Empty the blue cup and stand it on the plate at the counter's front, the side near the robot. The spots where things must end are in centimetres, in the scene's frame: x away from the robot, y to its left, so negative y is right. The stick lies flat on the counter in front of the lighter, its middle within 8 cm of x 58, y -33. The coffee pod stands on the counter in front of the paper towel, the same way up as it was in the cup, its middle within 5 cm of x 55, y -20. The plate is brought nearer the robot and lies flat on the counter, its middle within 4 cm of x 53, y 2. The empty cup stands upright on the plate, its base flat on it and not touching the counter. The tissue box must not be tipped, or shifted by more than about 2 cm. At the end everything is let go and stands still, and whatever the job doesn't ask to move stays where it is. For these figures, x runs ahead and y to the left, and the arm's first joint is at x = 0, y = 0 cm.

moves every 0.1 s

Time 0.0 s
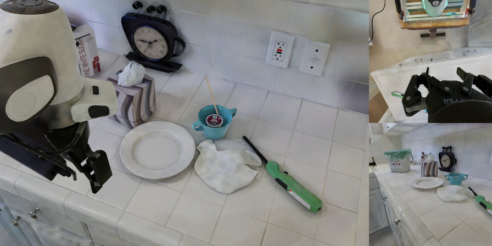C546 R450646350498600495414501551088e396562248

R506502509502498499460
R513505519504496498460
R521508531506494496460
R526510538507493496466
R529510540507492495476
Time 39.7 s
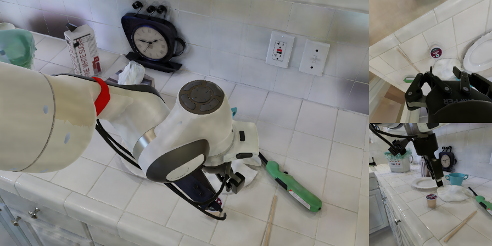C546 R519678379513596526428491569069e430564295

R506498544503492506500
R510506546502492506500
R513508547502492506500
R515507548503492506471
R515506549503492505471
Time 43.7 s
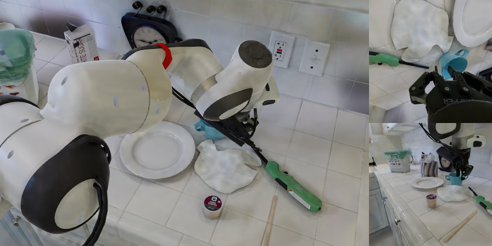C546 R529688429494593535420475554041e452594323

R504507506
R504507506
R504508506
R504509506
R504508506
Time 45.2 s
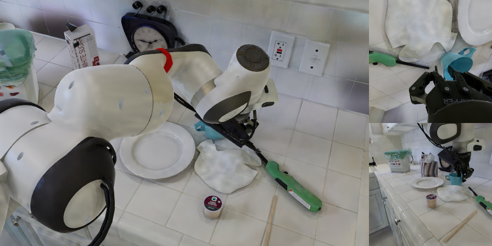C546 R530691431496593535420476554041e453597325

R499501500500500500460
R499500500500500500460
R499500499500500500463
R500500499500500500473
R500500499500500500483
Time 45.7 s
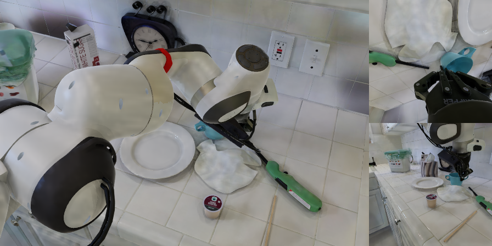C546 R530691431496593535420476554007e453597325

R500500499500500500493
R500500499500500500495
R500500499500500500495
R500500499500500500495
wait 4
R500494499
R500487499
R500475499
R500464500
R498461499
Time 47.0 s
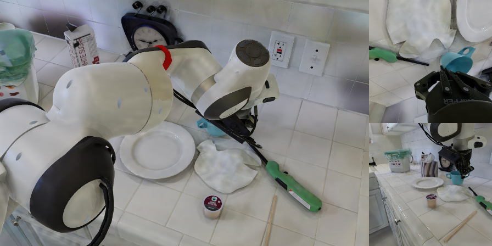C546 R531687433498593537419477555006e453597325

R496462496
R495473494
R495483493498500503495
R495490493498500503495
R495493493498500502495
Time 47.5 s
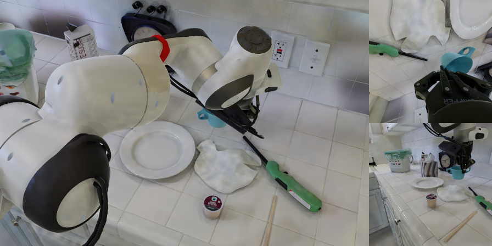C546 R531681433498593537420477555006e452595324

R495493493
R495493493
R495493494
R495493494
R495493494
R495493494
R495493494
R495493494
R496494495
R497496497
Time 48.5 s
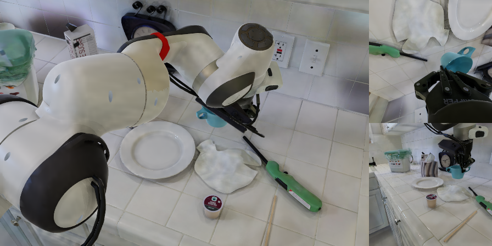C546 R531679432497593536420476555006e452594323

R497499498
R497500498
R497501498
R498501498
R498501498
R498501498
R498501498
R497501498
R498500499
R498500499
R498500499
R498500499
R498500499
R487500493500502500495
R477500487500505500495
R465499481500508500495
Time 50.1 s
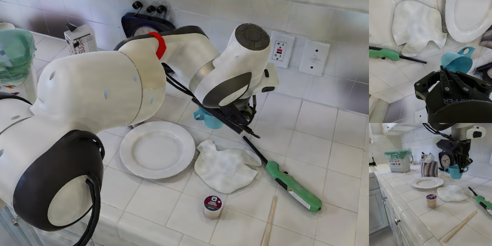C546 R527679431497594535421476557006e450591322

R458497477500510499495
R454497473501511499495
R463497476501509499495
R463497474501509499495
R463497473501510498495
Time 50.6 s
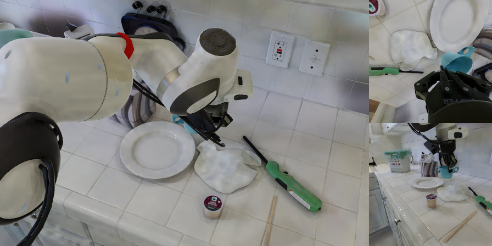C546 R513679424500594534429476566006e440579316

R460498472501511498495
R467498478501508498495
R465497478502508498495
R465496477502509498495
R461496475502511497495
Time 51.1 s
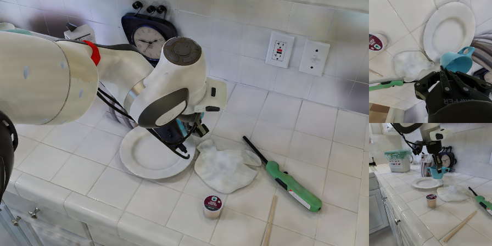C546 R500679416504594533437476574006e432571309

R469496480502509497495
R469501481502508497495
R474506483502507498495
R477509484502507498495
R481508488502506498495
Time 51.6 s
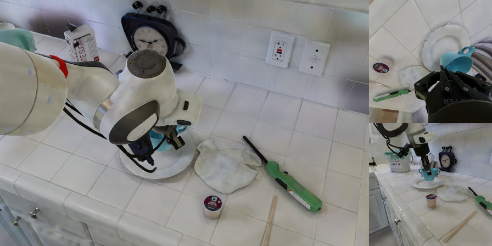C546 R488682409507594532444477580006e426566303

R489509493503504497495
R495508497503502497495
R500508500503501497495
R502507503503501498495
R503507505503501498495
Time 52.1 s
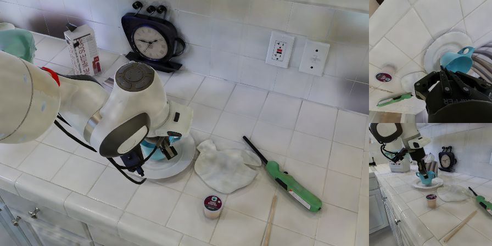C546 R485686406508594532446477581006e424566302

R503507507503501498495
R503509508503501498495
R503510509503501498495
R503508511503500499495
R503505511503500499495
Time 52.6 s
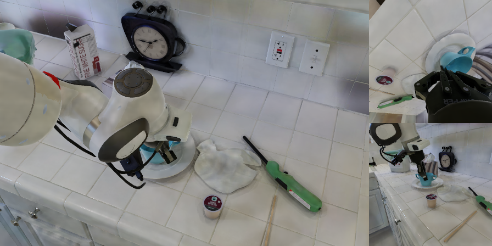C546 R485689404509594532446478581006e425566303

R503503512503500499495
R504501512503500498495
R504501512503500498495
R504501512503500498495
R504501512503500498495
R504501511503500498495
R504502510503500499495
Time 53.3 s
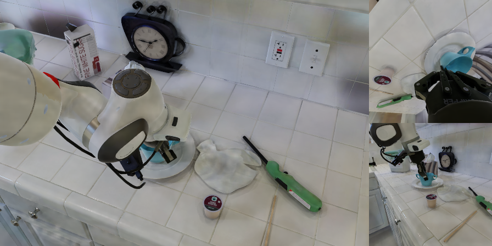C546 R485689406510594533446477581006e425566304

R503502508
R503501506
R503501505
R503501505
R503501505
R503501505
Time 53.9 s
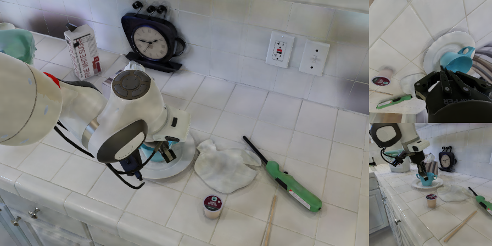C546 R485689406510593534447476581006e425567304

R503501505
R503501504
R503501503
R502501502
R502501501
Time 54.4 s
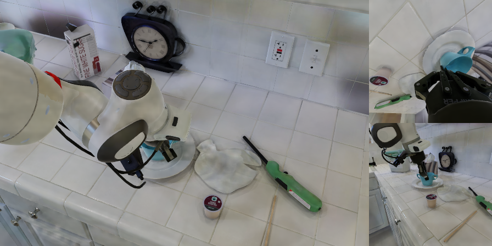C546 R485689407510593535446476581006e425567305

R502501501
hold
hold
R501500500500500500535
R501500500500500500535
R501500500500500500533
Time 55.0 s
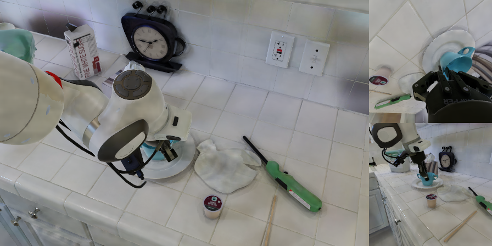C546 R486689407510593535446476581022e425567305

R501500500500500500523
R501500499500500500513
R500500499
R499489496
R497479492
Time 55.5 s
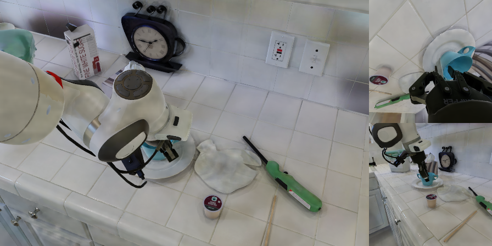C546 R486689408511593535446476581041e425567305

R501467501498497499500
R504458508495494499500
R509466520493492499500
R513479528492491498500
R516493534491491498500
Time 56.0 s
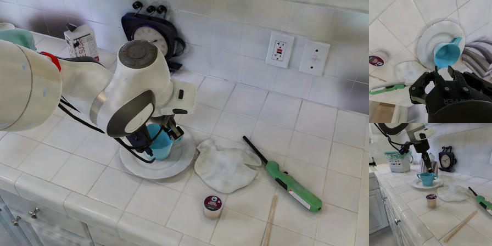C546 R488677415509593534439478576041e425567304

R514504526492494498500
R516510530491493498500
R517511533491491497500
R519508539490490497500
R515505530492492498500
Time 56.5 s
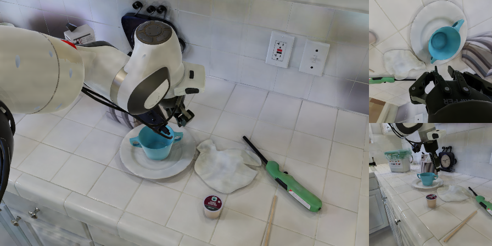C546 R493679428508595529431485571041e430574315

R514510532491491497500
R514515533490488497500
R514517535489487496500
R513524533489487496500
R512528527490488496500
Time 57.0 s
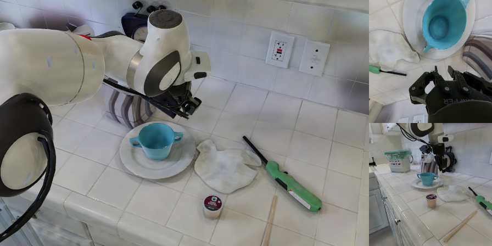C546 R496685440507597523421491561041e435585326

R511528521491490497500
R510523515492492497500
R508518508493495497500
R506514502494497497500
R505511498495499498500
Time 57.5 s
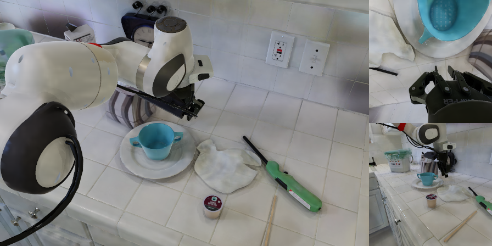C546 R497694446507598519417495555041e438595333

R503508495496499498500
R503507495496499498500
R503506495496499498500
R503507495497499498500
R503507495497499498500
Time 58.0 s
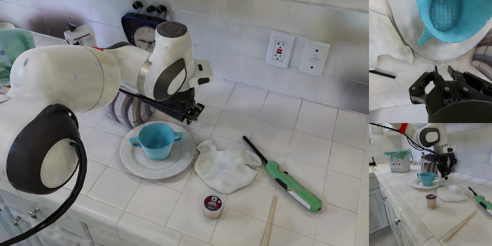C546 R497698445506598517416495555041e438597334

R503504496497500498500
R504501497498500497500
R504498497498500497500
R504497497498500497500
R504497497498500497500
R504498497498500497500
R504498497498500497500
R504498497498500497500
R504498497498500497500
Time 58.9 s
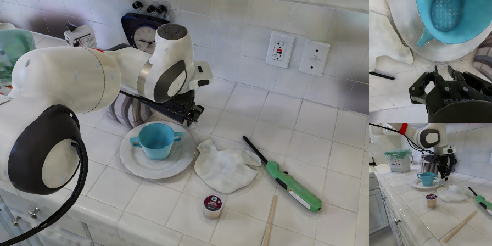C546 R497699445506598517416496554041e438598335

R504498497498500497500
R503498498
R502498498
R501498499
R500499499
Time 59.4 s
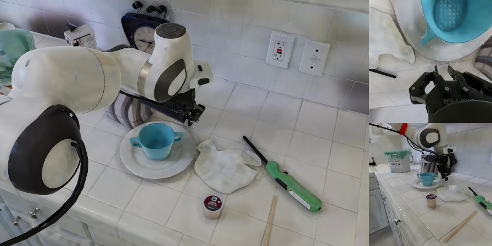C546 R498699445508598516415498553041e438598335

hold
hold
hold
hold
hold
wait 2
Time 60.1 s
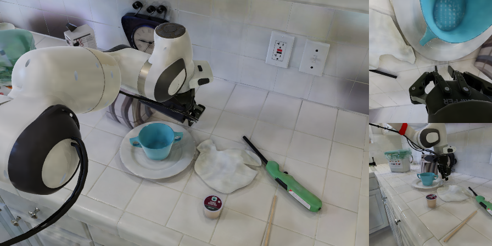C546 R498699445508598516416498555041e438598335

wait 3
R500499498
R500499498
R497499493
R493498488
R488498479
R483498470
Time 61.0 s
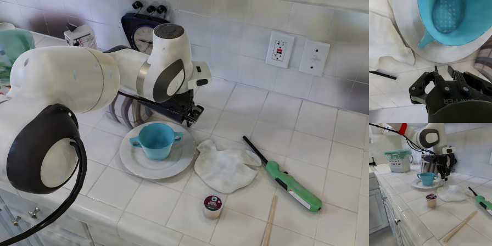C546 R497700443508599515416499555041e438596334

R479497462
R476496455
R474495451
R471496446
R471497446
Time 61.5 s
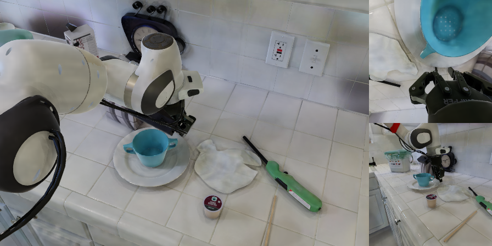C546 R491700433508599515416499555041e434587328

R473497450
R476497455
R481497465
R484497470
R486497474
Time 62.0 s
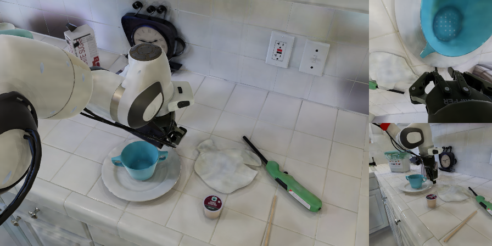C546 R486700423508599515416499555041e431580322

R487498476
R488498477
R489498478
R489498479
R490498479
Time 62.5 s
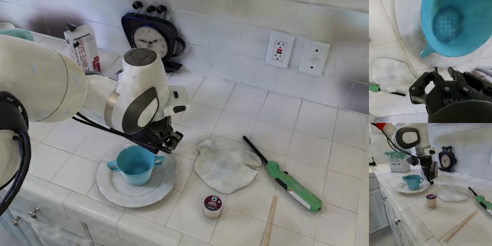C546 R483700419508599515416499555041e430577319

R490498481
R492498484
R493498486
R494498488
R495498489
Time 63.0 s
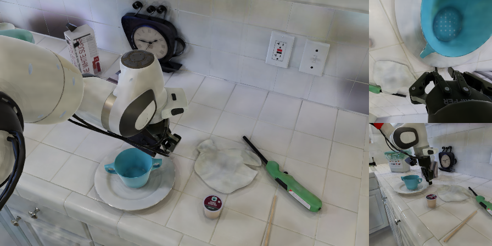C546 R482700417508599515416499555041e429576318

R495498489
R495498490
R495498490
R496498492
R497499493
